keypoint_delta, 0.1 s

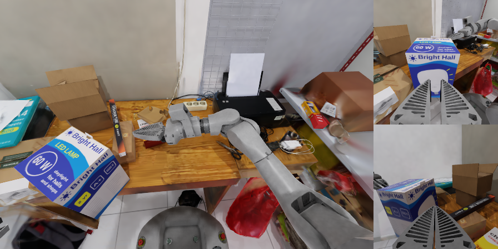R -169 444 349, -98 22 0, 2 12 99, 0. L -436 447 57, 43 44 78, 87 0 -48, 24. Base. Head -4 48. Camera 679, 3 74 67, 100 -4 0

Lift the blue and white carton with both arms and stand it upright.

R500500500 L500500500504500497496500502 B510501500
